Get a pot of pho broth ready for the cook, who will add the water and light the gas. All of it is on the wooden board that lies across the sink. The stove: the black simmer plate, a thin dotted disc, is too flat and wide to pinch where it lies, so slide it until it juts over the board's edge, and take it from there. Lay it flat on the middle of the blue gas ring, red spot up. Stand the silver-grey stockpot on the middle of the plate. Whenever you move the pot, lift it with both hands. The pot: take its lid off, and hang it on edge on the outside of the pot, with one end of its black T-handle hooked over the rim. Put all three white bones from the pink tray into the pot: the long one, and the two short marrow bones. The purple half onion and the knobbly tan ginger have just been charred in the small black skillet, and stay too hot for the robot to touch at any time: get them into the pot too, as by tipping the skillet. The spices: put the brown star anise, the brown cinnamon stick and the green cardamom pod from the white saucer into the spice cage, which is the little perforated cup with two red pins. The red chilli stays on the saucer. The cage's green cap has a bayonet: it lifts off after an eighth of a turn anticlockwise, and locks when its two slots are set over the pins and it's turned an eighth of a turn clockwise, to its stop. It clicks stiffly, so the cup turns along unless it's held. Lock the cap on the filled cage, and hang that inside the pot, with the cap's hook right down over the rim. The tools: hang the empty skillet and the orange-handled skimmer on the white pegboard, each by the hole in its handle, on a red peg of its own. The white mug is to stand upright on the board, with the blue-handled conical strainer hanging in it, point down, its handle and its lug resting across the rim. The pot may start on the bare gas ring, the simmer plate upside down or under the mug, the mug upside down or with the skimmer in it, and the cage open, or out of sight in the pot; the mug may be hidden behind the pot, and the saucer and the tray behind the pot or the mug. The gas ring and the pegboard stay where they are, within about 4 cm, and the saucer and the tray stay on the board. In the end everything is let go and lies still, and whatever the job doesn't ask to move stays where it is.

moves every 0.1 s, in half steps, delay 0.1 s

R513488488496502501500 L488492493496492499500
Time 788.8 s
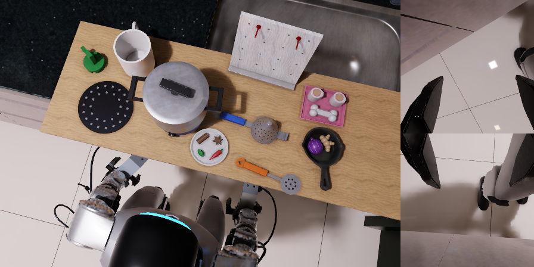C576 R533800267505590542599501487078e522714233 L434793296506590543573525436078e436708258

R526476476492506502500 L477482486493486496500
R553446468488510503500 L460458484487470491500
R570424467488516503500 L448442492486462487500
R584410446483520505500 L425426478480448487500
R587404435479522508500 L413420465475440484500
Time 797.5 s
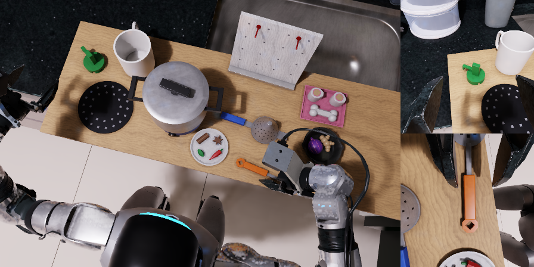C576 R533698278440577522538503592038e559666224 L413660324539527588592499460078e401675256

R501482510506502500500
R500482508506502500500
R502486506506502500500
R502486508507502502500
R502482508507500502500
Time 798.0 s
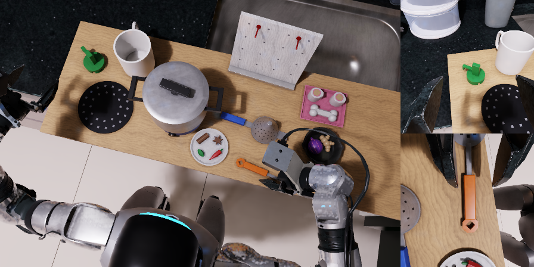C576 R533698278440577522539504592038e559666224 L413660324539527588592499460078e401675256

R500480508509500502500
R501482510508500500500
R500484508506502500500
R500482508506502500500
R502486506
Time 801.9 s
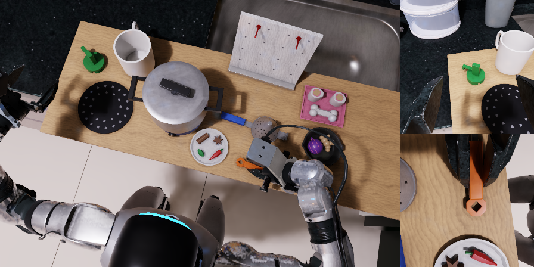C576 R526704282440576524538500592015e560671228 L413660324539527588592499460078e401675256

R499494504
R501496502
R501496502
R501496502
hold
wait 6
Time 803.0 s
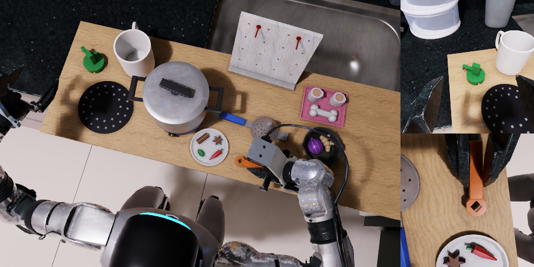C576 R526703283440576525538499593015e560671228 L413660324539527588592499460078e401675256

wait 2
R500476500
R500450500
R499450513510504499490
R499466525519510501490
R498464559537520506490
R496450587554526507490
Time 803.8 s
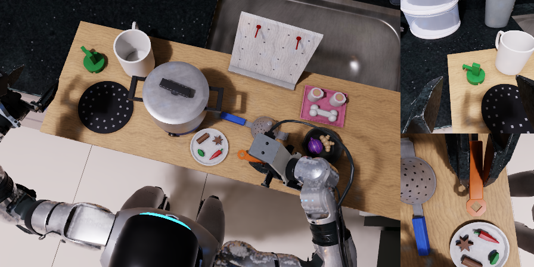C576 R526694287441573534542491590015e560669230 L413660324539527588592499460078e401675256

R488424603565534515490
R482406605568538520490
R477398592563538523490
R473400581559536523490
R474412570554536522490
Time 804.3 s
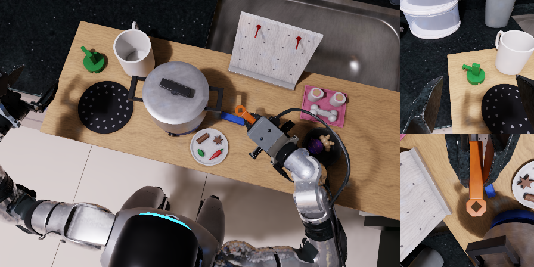C576 R522677308448539576565461565015e558677237 L413660324539527588592499460078e401675256

R477422565550536523490
R482434566548540523490
R486440568548544522490
R500462573546552522490
R513470573544556523490
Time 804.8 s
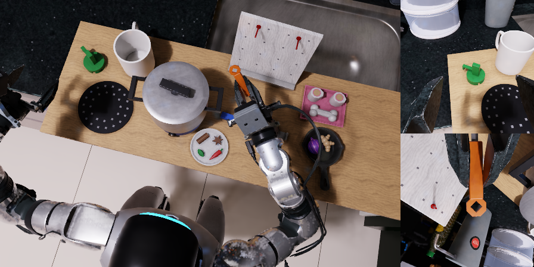C576 R517661323470498595587459526015e550687251 L413660324539527588592499460078e401675256

R521488558535550519490
R527502544527544515490
R531514528520538513490
R526520519518532513490
R519516524512520507490
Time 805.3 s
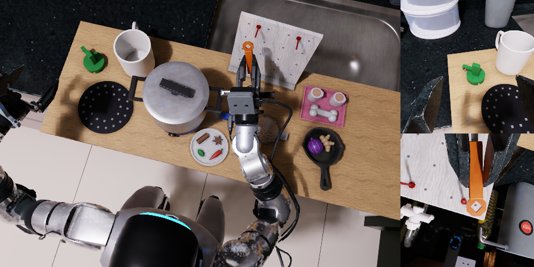C576 R524663335510476597595473484015e538696257 L413660324539527588592499460078e401675256

R509510533509508502490
R498502523506500498490
R488494510507498496490
R484490501505496496490
R483490499505496496490
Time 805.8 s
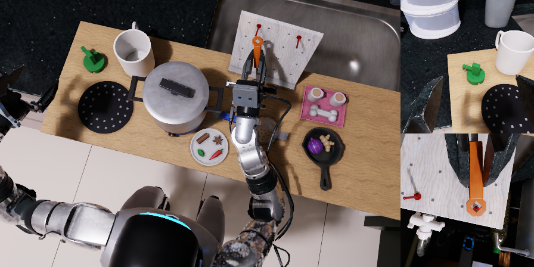C576 R528665339515474595595476478015e536697258 L413660324539527588592499460078e401675256

R483492499503496497490
R483490499
R483492499
R483492499
R482492497
R482492497
R483492499
R483492499
R483492499
R483492499
R483492499
R487494498
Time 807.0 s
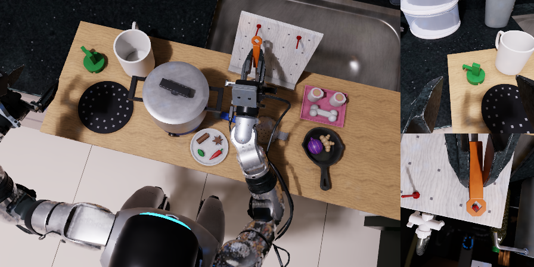C576 R527665339515474595595475479015e536697258 L413660324539527588592499460078e401675256

R491494496
R493494498
R496496499
R498496499
R498496499
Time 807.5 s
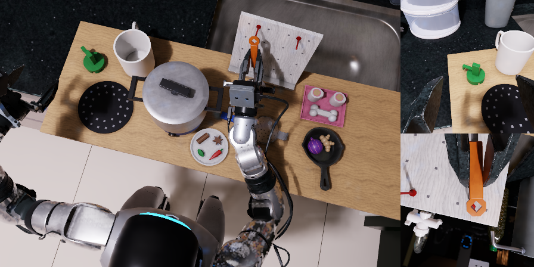C576 R526665339514473595594475479015e536697258 L413660324539527588592499460078e401675256

R498496499
R498496499
R498496499
R498496499
R499490502511500501490
R498484507519498501490
R500490506515500500490
R501498504506500500490
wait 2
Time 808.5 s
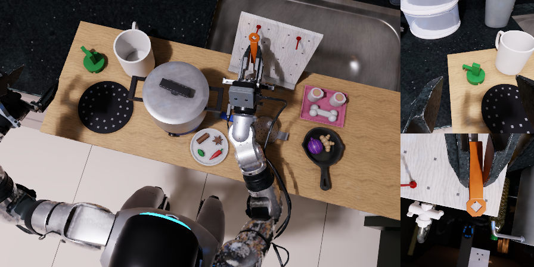C576 R525662340513466593595477478015e535697258 L413660324539527588592499460078e401675256

hold
R503506503
R504510505498500501490
R504508505
R502504501
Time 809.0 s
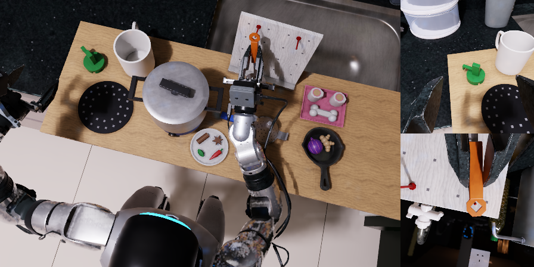C576 R526663341513466593595477478015e535697258 L413660324539527588592499460078e401675256

R505506509
R507508517
R509510523
R509506524
R507506525
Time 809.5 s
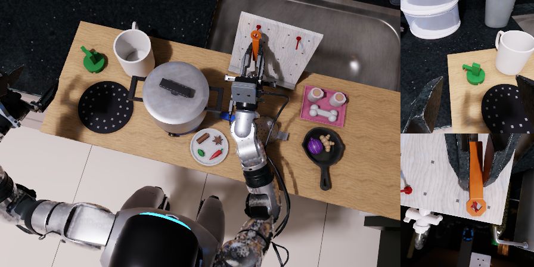C576 R527665344514467593595477478015e534697259 L413660324539527588591499460078e401675256

R507506525
R504502515
R502498506
R500494500
R500494500
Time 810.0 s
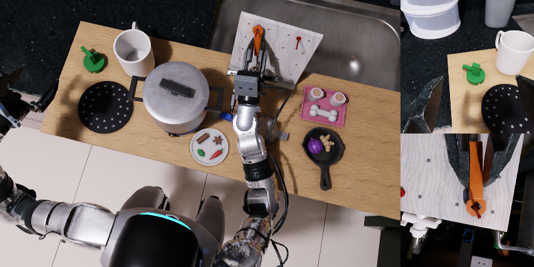C576 R528667347514467593595477478015e533696261 L413660324539527588591499460078e401675256

R498494501
R500494500
R500494500
R500494500
R498494501
R500494500
R500494500
R498494499
R499494498
R499494498
R498494501
R500494500
R500496500
R500494500
R500494500
R500494500
R500494500
R500494500
R500496500
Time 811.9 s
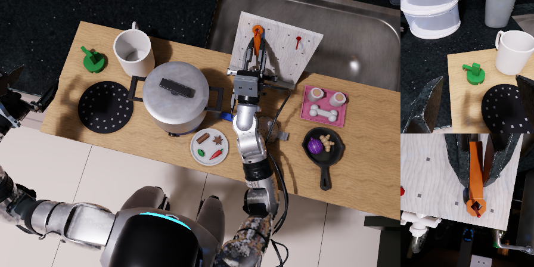C576 R528667347514467593595477478015e533696261 L413660324539527588591499460078e401675256

hold
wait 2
R500500500500500500516
R500500500500500500516
R500500500500500500512
hold
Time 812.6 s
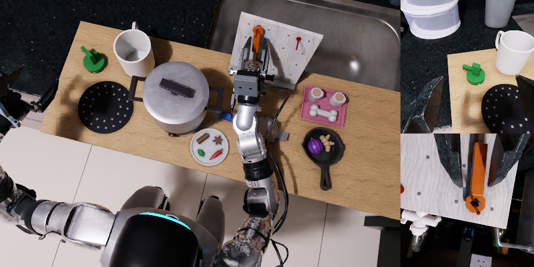C576 R528666347513466593595477478029e533696261 L413660324539527588591499460078e401675256

hold
hold
hold
R497508476
R495518454
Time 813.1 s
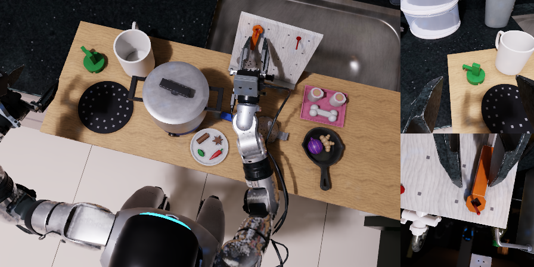C576 R528666347514466593595477478029e533697260 L413660324539527588591499460078e401675256

R487520435500498500500
R485520434498496501500
R491516432491478505500
R501518433481460512500
R512518434470448519512
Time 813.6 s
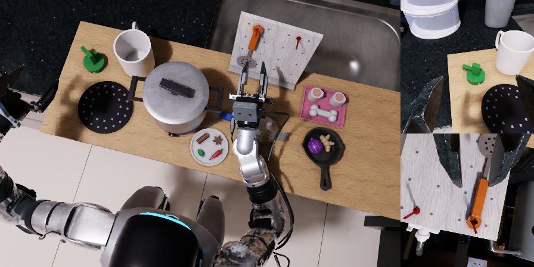C576 R528671334508470595596476484029e538701249 L413660324539527588591499460078e401675256

R521516436466444520512
R534530424456446519516
R543544411447450519510
R543550396444456514513
R543548390447462511509
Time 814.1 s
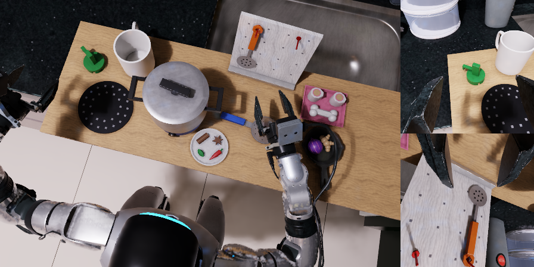C576 R535680317474502596596488526051e552694231 L413660324539527588591499460078e401675256

R540542399455472503505
R533534411463476500500
R516522447474482497500
R507520475480486495500
R502514491489492497500
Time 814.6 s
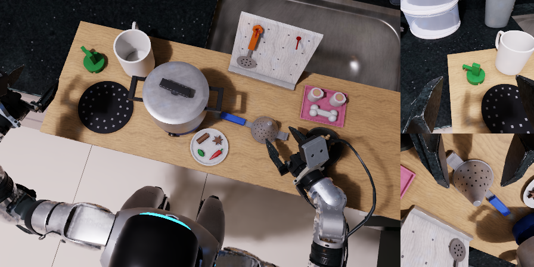C576 R541689299455530584588499548058e556683217 L413660324539527588591499460078e401675256

R505516494492498500500
R507510496
R508506498
R508504498
R508506498
R510504497
R510504497
R508504498
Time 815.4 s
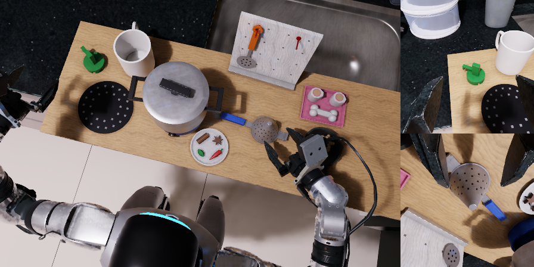C576 R540690299452533581586500551058e557682218 L413660324539527588591499460078e401675256

R508504498
R508504498
R508504498
R508504498
R508504498
R506500498
R504498499
hold
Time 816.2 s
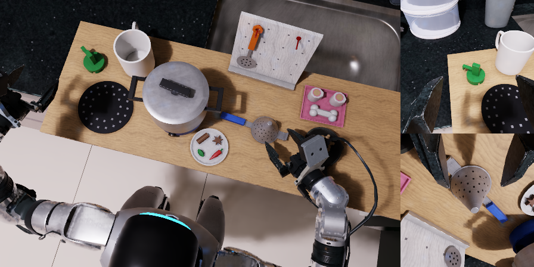C576 R541691298453534581587501550058e557682218 L413660324539527588591499460078e401675256

hold
hold
R494504514
R484508530
R477518536496498499500
R476528532494498502500
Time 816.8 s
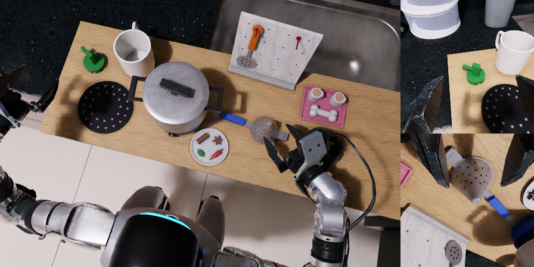C576 R539690302453532582586499550058e557682220 L413660324539527588591499460078e401675256

R479530529494500502500
R481526528
R489518518
R494514508
R499508502498500499460
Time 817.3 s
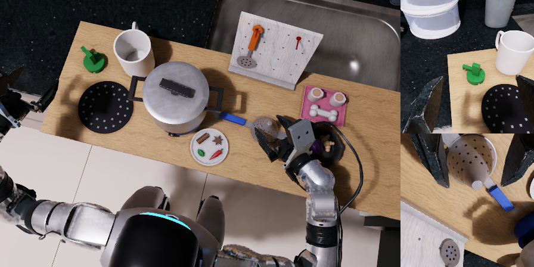C576 R535694307452534581586501551058e557685226 L413660324539527588591499460078e401675256

R498502501499500498460
R498500501500498500460
R498500501500498500469
R498500501500500500469
R498500501499500498469
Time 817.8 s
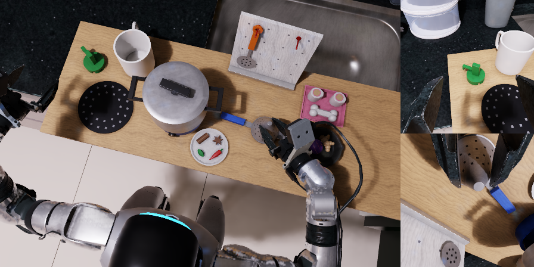C576 R536694307452534581586501550032e557685226 L413660324539527588591499460078e401675256

hold
hold
hold
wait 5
R500476500 L533504507493520483500
R500450500 L566508512488542464500
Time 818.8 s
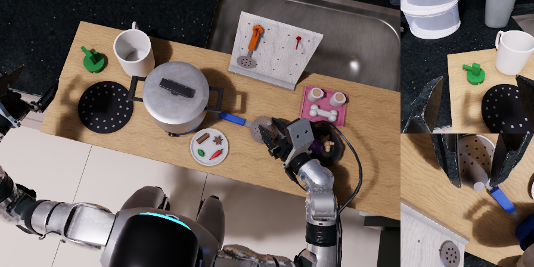C576 R535694307453535581586500551032e557683227 L414660324542527587591497458078e401675258

R499426502502500501490 L596502514481556449486
R497414505507500504490 L607492511480560445486
R488408531520508496490 L618478503478560444478
R480404554531516491490 L620478499474560445485
R455402573543518483490 L621484494472560448477e528500552
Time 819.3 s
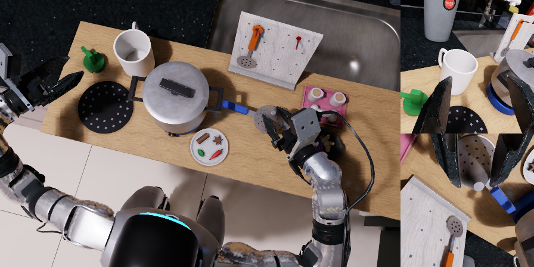C576 R534677311456530585587493548032e558678233 L436657327578511561561463429055e405674267

R440408580546520478490 L617494493473558450484e533510549
R419408565552510479490 L600498494476554453491
R409408547557502479490 L586496494480550454500
R395416512561486489490 L560492497486538465500
R387422485563474496490 L541484498489530470500
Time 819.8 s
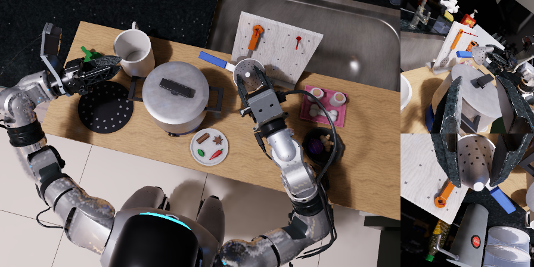C576 R515654325461498592586463535032e553679251 L460655327596484524509436424035e413676279

R394446464555470503490 L522486498495518483500
R402464456548470507490 L512492497498510492500
R422474462535478506490 L505496496
R438476472527484507490 L505492496
R465482485516492504490 L503490497
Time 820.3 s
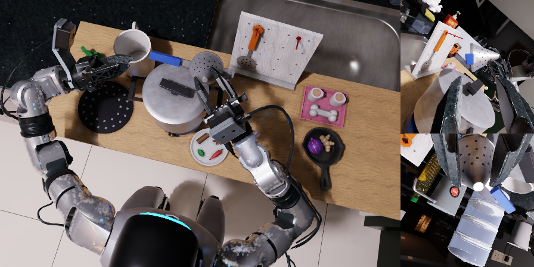C576 R496648319446472579580455539032e548686255 L462655327596479518499433426035e415677281

R481488493509496504490 L503490497
R495490497507500502490 L503492495
R497490497 L503492495
R497490497 L505490494
R498492499 L505490494
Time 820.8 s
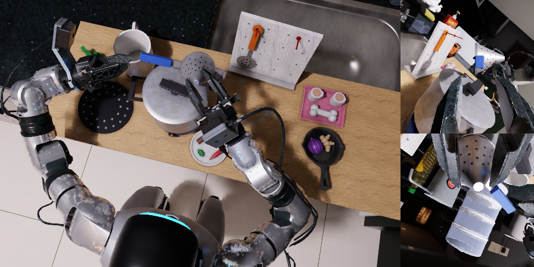C576 R493647317445468577580454538032e547687256 L462655327596479518499433426035e415677281

R498492499 L505490494
R498492499 L505490494
R498494499 L504490493
R498492499 L504490493
R498492499 L504490493
R498494499 L503490495
R498492499 L505490494
R498492499 L503490495
R498492499 L503492497
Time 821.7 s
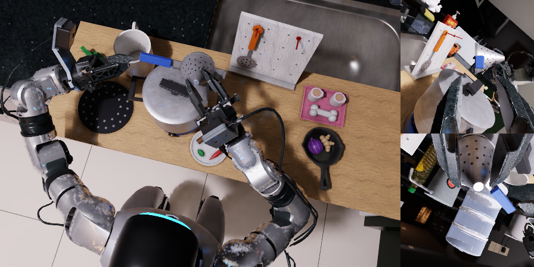C576 R493647317445468577580453538032e547687256 L462654327596479518499433426035e415677281

R498494499 L503492497
R498492499 L503492497
R498494499 L503494497
R498496501 L503494497
R498494499 L503494497
R498494499 L503494497
R499494498 L503494497
R499494498 L503494497
R498494499 L503494497
R498494499 L503494497
R498496499 L518494497
R498494499 L532492497499504498500
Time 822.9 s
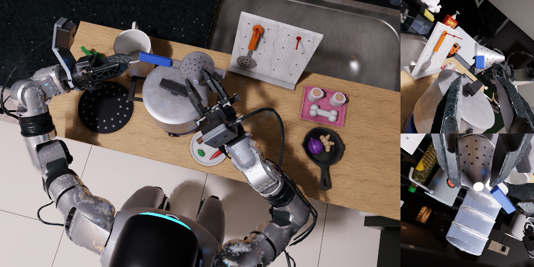C576 R493647317445467577580454538032e547687256 L463654327596479518499433426035e416677282

R498494499 L541488498499506498500
R498494499 L539486499
R498494499 L540490501
R498496499 L540492501
R500496500 L527490499
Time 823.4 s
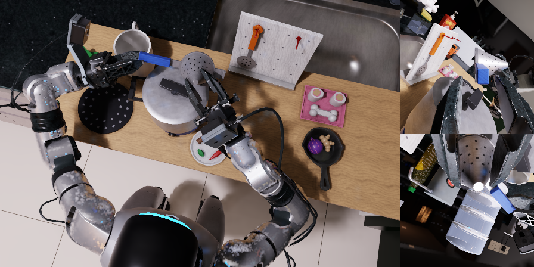C576 R493646317445467577580454538032e547687256 L471653328596478517498433426035e420678285

L513494496
L507496494502504499465
L507496494501504498465
L505496494502504499480
L504498499500500500489
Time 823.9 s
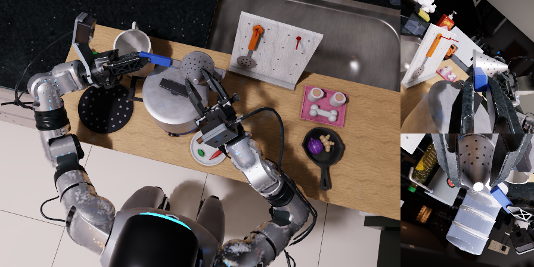C576 R493646317445467577580454538032e546687256 L473652328596478516497433426012e421678286

L504498499500502500489
L504498499500502500489
R499498498500498500518 L503498497
R498498499500498500518 L503500497
R499500498500500500515 L504500499
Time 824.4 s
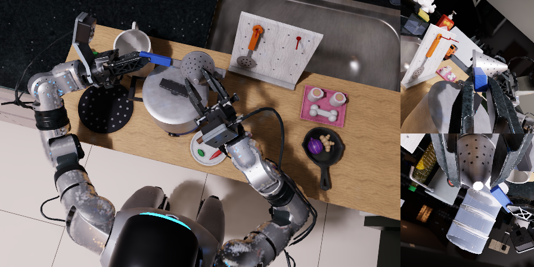C576 R493646317445466576580454538040e546687256 L473652328596478516497433426012e421678286

R501504502 L503496497
R503506503 L503496497
R503508503 L503494497
R503508503 L503494497
R515514487 L503494497
R527522469 L503494495
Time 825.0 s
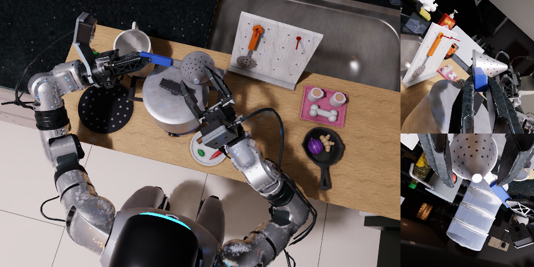C576 R493645316445465576580453537048e547687255 L473653328596479516498433426012e421678286

R532524460 L503494497
R525520457 L503494497
R514510471 L503496495e493496496
R504504486 L503494495e493496496
R499504496 L501494496
